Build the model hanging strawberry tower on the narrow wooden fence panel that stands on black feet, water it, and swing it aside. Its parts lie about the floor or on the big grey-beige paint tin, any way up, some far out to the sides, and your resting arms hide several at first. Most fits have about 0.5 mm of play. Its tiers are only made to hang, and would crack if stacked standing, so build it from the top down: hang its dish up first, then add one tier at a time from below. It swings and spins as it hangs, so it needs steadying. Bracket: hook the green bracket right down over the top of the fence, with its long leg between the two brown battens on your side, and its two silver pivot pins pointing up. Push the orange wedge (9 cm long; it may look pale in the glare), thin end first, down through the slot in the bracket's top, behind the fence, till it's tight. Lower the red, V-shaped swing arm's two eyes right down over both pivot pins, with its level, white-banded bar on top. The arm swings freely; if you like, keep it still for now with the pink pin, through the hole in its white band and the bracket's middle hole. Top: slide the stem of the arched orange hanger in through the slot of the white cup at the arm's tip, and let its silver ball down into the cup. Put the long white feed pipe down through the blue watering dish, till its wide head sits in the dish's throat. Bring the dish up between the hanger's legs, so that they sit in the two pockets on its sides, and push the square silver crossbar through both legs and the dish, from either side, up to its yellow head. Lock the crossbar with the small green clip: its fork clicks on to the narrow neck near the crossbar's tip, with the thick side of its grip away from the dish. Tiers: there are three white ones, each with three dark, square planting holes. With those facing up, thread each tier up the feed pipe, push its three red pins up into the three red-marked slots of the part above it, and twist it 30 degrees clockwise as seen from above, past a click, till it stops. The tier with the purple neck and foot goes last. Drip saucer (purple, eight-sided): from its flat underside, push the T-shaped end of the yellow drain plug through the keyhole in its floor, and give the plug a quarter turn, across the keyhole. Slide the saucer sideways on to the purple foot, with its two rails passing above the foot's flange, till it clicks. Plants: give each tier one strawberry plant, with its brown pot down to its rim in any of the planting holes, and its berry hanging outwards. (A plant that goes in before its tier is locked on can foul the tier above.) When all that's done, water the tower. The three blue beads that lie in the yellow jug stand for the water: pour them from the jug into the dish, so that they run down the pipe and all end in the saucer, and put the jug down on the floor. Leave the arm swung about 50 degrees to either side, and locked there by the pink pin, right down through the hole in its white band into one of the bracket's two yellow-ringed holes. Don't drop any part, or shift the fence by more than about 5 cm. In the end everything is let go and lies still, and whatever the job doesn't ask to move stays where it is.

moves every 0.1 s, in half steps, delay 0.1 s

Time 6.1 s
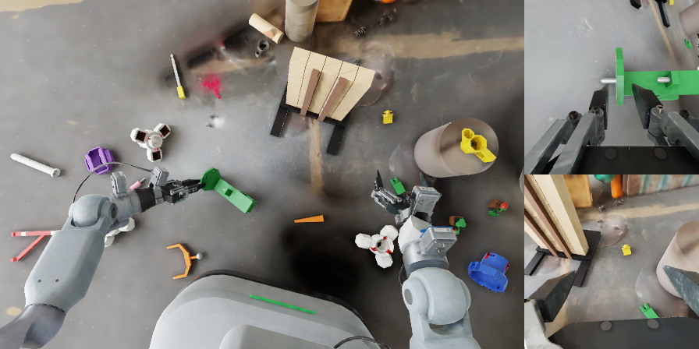C586 R574688264505561579600500494102e576627115 L443730259576559528565437459028e392622172

L512510505
L513510503
L507506502
L504504501
L502504501
